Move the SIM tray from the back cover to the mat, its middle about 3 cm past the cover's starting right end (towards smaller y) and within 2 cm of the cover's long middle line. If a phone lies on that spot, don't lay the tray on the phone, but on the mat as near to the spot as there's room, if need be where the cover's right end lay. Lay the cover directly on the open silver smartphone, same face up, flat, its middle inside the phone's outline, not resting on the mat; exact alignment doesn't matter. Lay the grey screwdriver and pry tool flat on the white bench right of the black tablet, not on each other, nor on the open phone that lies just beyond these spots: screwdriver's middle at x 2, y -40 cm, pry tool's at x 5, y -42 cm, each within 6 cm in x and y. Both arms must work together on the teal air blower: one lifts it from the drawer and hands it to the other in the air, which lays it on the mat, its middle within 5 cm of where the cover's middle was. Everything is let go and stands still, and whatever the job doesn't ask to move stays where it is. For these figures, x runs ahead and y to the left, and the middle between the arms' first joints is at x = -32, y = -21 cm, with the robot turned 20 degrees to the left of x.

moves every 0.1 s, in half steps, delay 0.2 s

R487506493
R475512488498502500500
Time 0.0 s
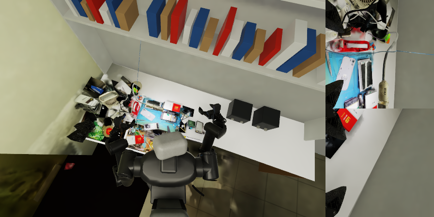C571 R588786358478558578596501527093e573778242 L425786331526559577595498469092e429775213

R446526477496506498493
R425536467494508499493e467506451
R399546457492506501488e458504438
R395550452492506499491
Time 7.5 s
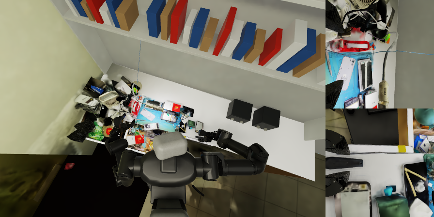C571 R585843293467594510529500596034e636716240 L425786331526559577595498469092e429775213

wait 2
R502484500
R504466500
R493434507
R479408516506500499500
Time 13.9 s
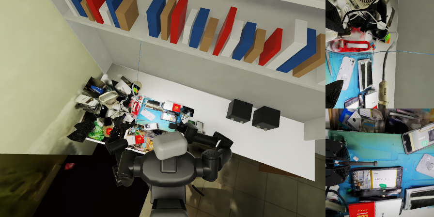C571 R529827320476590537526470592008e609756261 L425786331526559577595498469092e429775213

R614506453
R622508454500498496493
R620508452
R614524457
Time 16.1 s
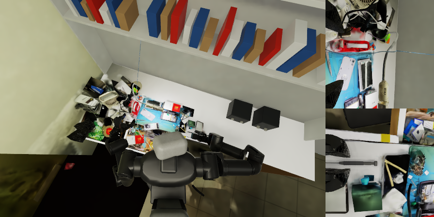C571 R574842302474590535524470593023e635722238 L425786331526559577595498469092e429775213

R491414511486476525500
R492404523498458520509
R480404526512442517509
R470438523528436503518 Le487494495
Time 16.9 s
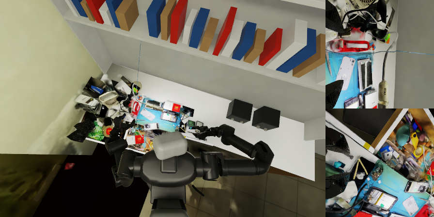C571 R563818304445582516468461586042e637708241 L425786331526559577595498469092e428774212

R456484526552436493515
R453486529549438491519 L510512501498506500500
R451486533549440491513 L518524500498512502500
R444488540552440493514 L536548501494524505490e462482484
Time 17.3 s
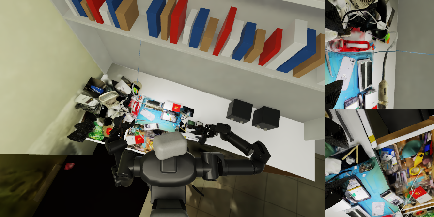C571 R554816307442579518432440543064e636717242 L425786332527559576595498469092e427774212

R440492544554440493509e474576523 L552568499490534505490e447476489
R434496548555440491507e468578527 L560586500489542509482
R433498551555442491500 L570596501489546509486
R426500549555442491500 L575602505489544507482
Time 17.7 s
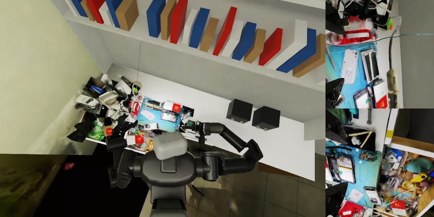C571 R544815313439577519421440486079e632729246 L433796332538562569588500452084e420771211

R424504545555440491500 L574600513489540507488
R424504541555440491500 L571594527490532505486
R425506539555442491500 L568592538494524505490
R429506535549448491500 L556580543496514502490
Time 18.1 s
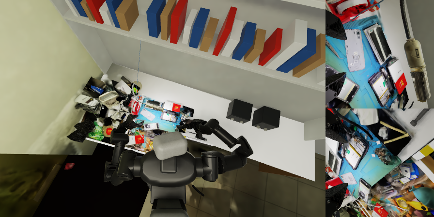C571 R531817323436574523434463434082e625741253 L447815334552569551570500429065e412769218

R436508528541452492500 L550570543496508500493
R454506522529466493500 L536548539500502500495
R471506515520478496500 L527532528
R484502506508490499500 L513516513
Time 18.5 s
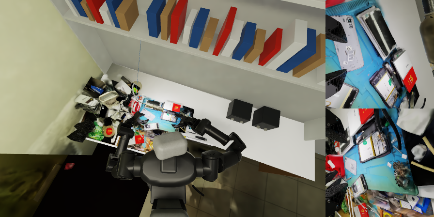C571 R518818330433570523462494408082e620746259 L457830342555571544563500422054e413772230

R496502502 L505504508
hold
hold
hold
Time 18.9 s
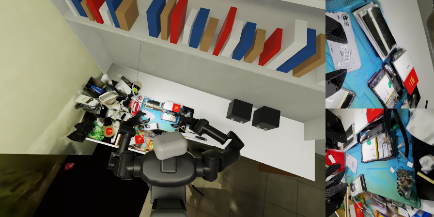C571 R515819331432570523468500405082e618747261 L460833345555571544563500422053e415773233

hold
L504512502500500500495
L506524503500500500495
L513538507500500498494
L519544514
L517540512
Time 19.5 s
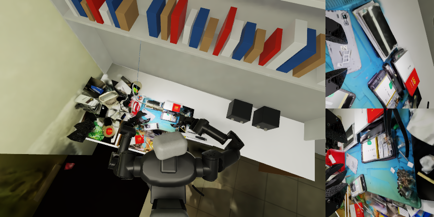C571 R515819331432569523468500405082e618747261 L460836345555571545563500422049e416773234

L515530511
L507520505
L504514502
L500508500498498502478
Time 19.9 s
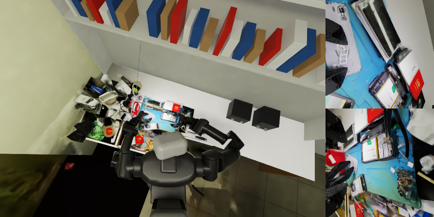C571 R515819331432569523468500405082e618747261 L463842348555570545563500422046e419775237

L498504498498498502478
L498504496498500500482
L495506494498500500493
L495504494498500500493
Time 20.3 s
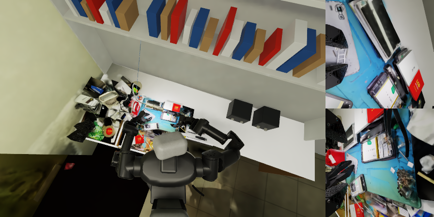C571 R515819331432569523468500405082e618747261 L464843348555570545563500422031e419775237

L495504494498498500493
L491490493
L491476491
L491464495
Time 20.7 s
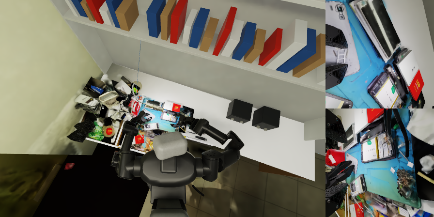C571 R515819331432569523468500405082e618747261 L464843348555571545563500423031e419775237

L494456501
L496470502
L500484502
L504492502
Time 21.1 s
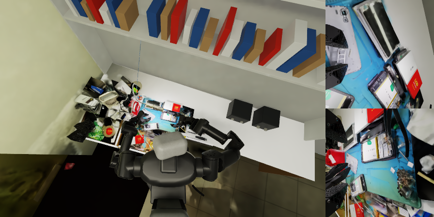C571 R515819331432569523468500405082e618747261 L462838346554571544564499423031e417774235

L502492504
L502490504
L502490504
L502494504
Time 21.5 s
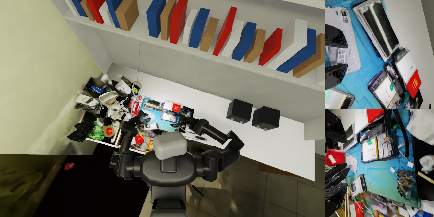C571 R515819331432569523468500405082e618747261 L462837346554571544564499423031e417774235

hold
hold
L506498497500492500490
L512498495500484500490
L529500483500468500490
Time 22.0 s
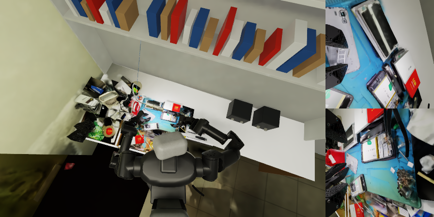C571 R515819331432569523468500405082e618747261 L462837346554571545565500424031e418774234

L538500476502456500504
L553498467502446496500
L555500467500440496490
L561500464497440494490e623498440
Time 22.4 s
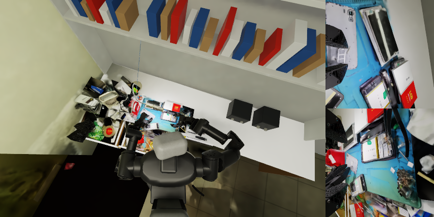C571 R515819331432569523468500405082e618747261 L465837344539571558582502443031e430777226

L563498464499440494490e570492455
L552506473500452498490
L542516482498460500504
L529528493498480498500
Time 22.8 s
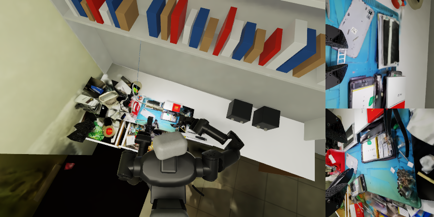C571 R515819331432569523468500405082e618747261 L474837339512570570598500482031e449778215

L514534503500496498490
L501526506e465504515
L500518502e458504518
L496506504500502504514
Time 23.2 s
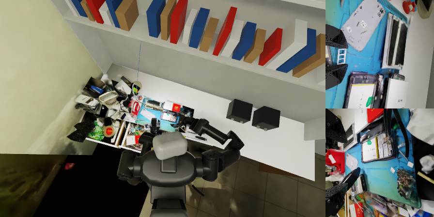C571 R515819331432569523468500405082e618747261 L479842337504571570600499496031e450778215

L502502502500500502512
L502502502500500500509
Le481500508
Le481500508
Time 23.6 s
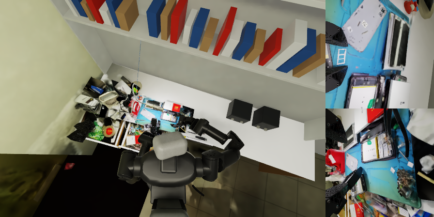C571 R515819331432569523468500405082e618747261 L478843338503571570600500496040e445778218

hold
hold
hold
hold
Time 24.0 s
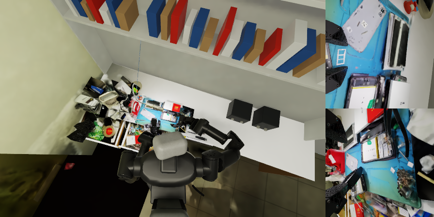C571 R515819331432569523468500405082e618747261 L478843338503571571600500495042e443778218

hold
hold
hold
hold
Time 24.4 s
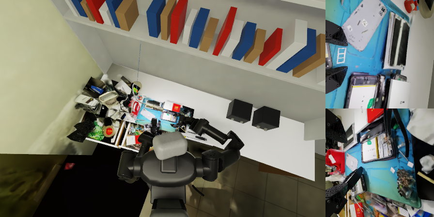C571 R515819331432569523468500405082e618747261 L478843338504571570600499495042e443778218

hold
R484504504500502500500 L499486492
R471508507500506500500 L498474484
R439516512500512500500 L485450469500510500500
R417522516500516500500 L468438459500518500500e409480477
R391526516500518502500 L430432457502534502500e353460478
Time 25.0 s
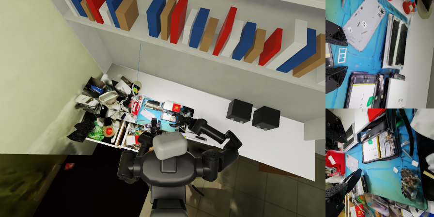C571 R511820333433570526465500407082e614750263 L479840336505571570600499494042e439777217

R385530519500522502500 L405438455502548504500
R381534517498522502500 L396446458503546506500
R381536519498522500500 L408452461502542504500
R395542520498516500500 L433466472500530504500
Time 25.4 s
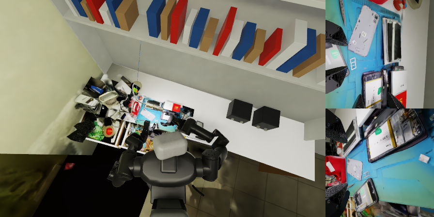C571 R491825338437569536451501413082e597761268 L467828326524571566595498468042e415769213

R409546519498510500500 L450478481500520504500
R445544517500506498500 L479488490502510502500
R463530514 L489498495
R487516509
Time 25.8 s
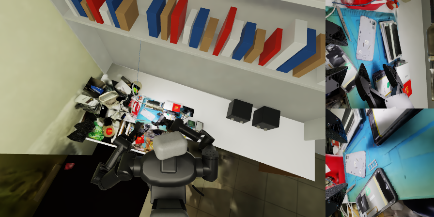C571 R471833342441569541443500418082e577769270 L455822321535571561587500450042e397756210

R496506504e499494510
Re505494510
R504502502
R504500502
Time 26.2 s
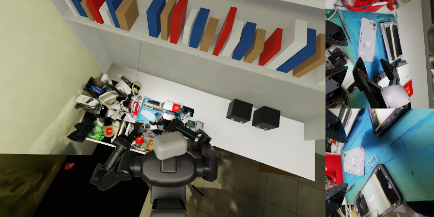C571 R467836343441569542442500418082e572769272 L455822321535571561587500450042e396754210

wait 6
R493506507
R483512516
R470524523
R464536526
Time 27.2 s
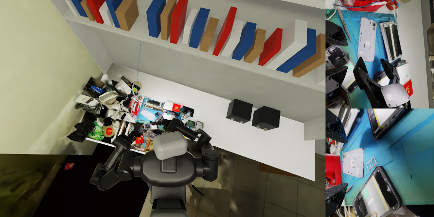C571 R467837344442570542442500419082e571768273 L455822321535571561586500450042e396754210

R474538519
R485532511e476490518
R493522507e490490517
R498516502
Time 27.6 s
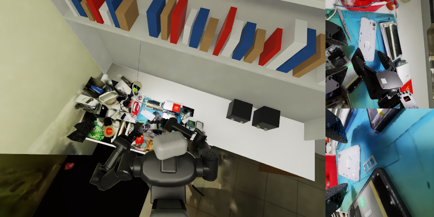C571 R461843348441569542442500419082e564767275 L455822321535571561586500450042e396754210

R498506498500500500481
R500500496498500500481
R504500496498500500484
R507502493498500498492
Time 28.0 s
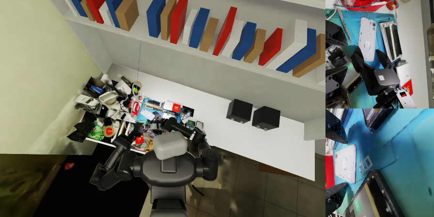C571 R461845349441569542442500419076e563766277 L455822321535571561586500450042e396754210

R506502495500500498492
R502502498500500500492e507492511
R506492495e517490512
R514480495
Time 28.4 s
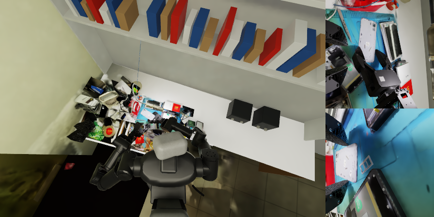C571 R461844349441569542442500419072e564766277 L455822321535571561586500450042e396754210

R513472491
R509468491
R506480497
R500492500
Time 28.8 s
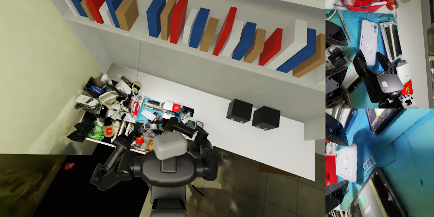C571 R464841347442570542442500419072e568765278 L455822321535571561586500450042e396754210

hold
hold
R501498494500494500490
R503498486500488500490
R509496473500476500490
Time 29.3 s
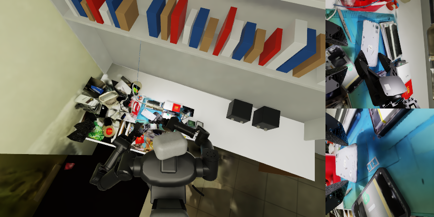C571 R464839346441570541443500418072e570764279 L455822321535571561586500450042e396754210

R512494461502464500490
R522494454502456498490
R523496446502450498490
R523500444502448500490
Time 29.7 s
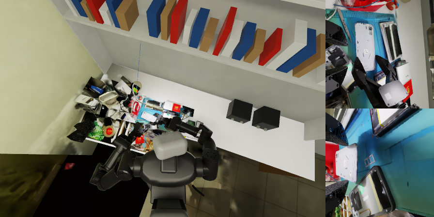C571 R466838340434569528460499408072e576762281 L455822321535571561586500450042e396754210

R525506441502446500490
R525510449502452498490
R524512460502460496490
R515516472502474498490
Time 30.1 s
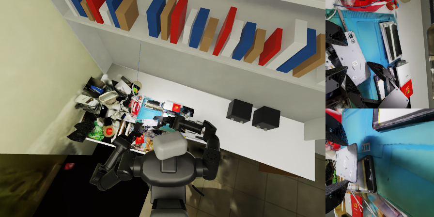C571 R469838327427569502496499400072e583756285 L455822321535571561586500450042e396754210

R511522485502486498490
R505520491500494498490
R500512496
R496508498500498500514
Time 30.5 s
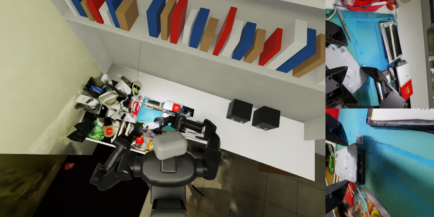C571 R472840323429570491512500401072e583754287 L455822321535571561586500450042e396754210

R493508495500498500513
R493506495500498500510
R498504496
R500504498
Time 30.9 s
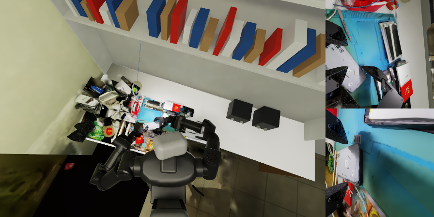C571 R471842323429570491513500401081e582754287 L455822321535571561586500450042e396754210

R500502496
R500502496
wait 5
R506486501 L505500493492502497500
R512474501 L513500485485502495500
R533452513500506500500 L522494476473504493510
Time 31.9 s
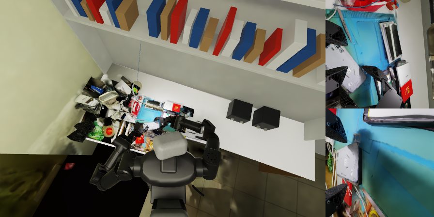C571 R471842322429570490513500401083e582754287 L455822320536571560586499449042e396755211

R548434521500510502500 L531494465463504489510
R574430535502516504500 L537490464459504488516
R590436542502522504500 L542492460452504486512
R603444546500526502500 L558496452449498489516
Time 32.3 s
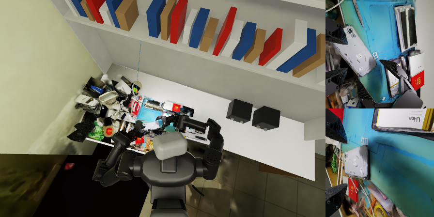C571 R479833323428569493509500400083e591750286 L461823311542581540584482449050e399760218

R599442545500524502500 L574498451449492493511
R588448540500522502500 L587514423444484503512e467478592
R582452536502520502500 L601522404437480512507e476480585
R559466529502516502495 L606534385434474522507e501498570
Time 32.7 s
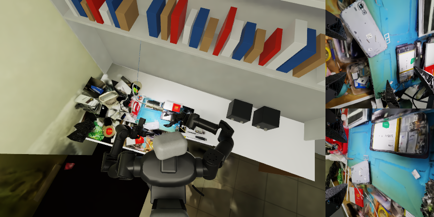C571 R498822331427568505493499400083e607743280 L472823303548586519582463457067e405767232

R542478520500512502495 L605546375437472530500e535518551
R519488508 L607548379447476531500
R509494505 L611536399462484522500
R500496502 L588542437477486512500e562530514
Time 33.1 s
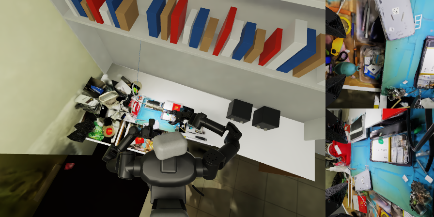C571 R508816336427567512484500401080e615739275 L490828287534594495593466487074e407768242

R500496502 L568558455485492509500e542516518
R500496504 L534556475493498507500
R500496504 L525542484
L508522497
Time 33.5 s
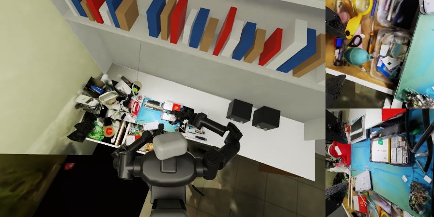C571 R509816336427567512484500401079e615738275 L506838275526595483597474500075e418774244

L504506498e491494513
Le489494513
hold
hold
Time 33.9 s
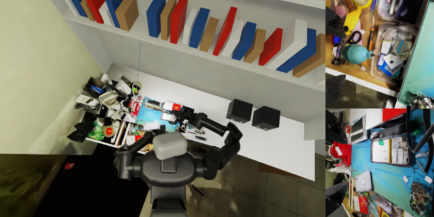C571 R509815336427567512483500401079e615738275 L508842273525595482597474500075e420774245

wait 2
L504512500500500504500
L508526497501502510500
L515550489499502512500
L519564484499502512500e529506525
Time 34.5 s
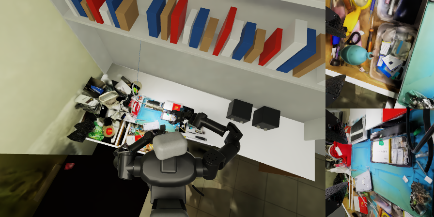C571 R509815336427567512483500401079e615738275 L508843274523596483597476500075e420774247

L514566483499502508500e518502524
L511560487
L507548489
L507536489
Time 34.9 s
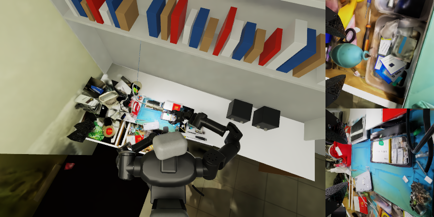C571 R509815336427567512483500401079e615738275 L511855271517597482598482499075e425775250

L504518496500500500471
L502506498500500500471
L502502500500500500476
L500502500500500500490
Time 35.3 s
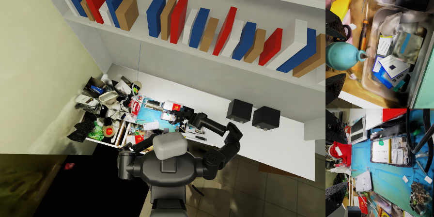C571 R509815336427567512483500401079e615738275 L512861270517597482598483499063e427776250

L500502498500500500494
L502502498500500500495
L502502500500500500495
L500502500500500500505
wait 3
L498488500
L496476504e485492515
L493450509e476488518
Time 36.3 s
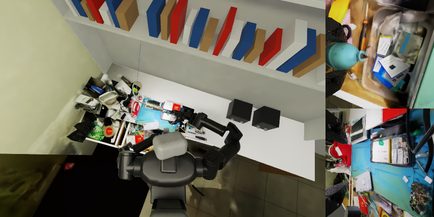C571 R509815336427567512483500401079e615738275 L512860270517597482598483499052e427776250

L485434515
L487424515
L488424519
L492440517e475482529
